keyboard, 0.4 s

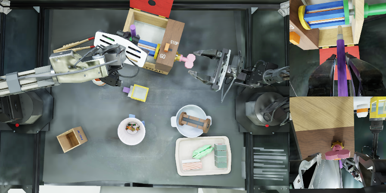R 178 779 171, -95 0 30, -30 -9 -95, 64. L -35 663 227, 28 78 55, -91 4 41, 14. Camera 910, 0 100 6, 100 0 0

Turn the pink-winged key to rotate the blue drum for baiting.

R> a4 f1 w1 L> x14
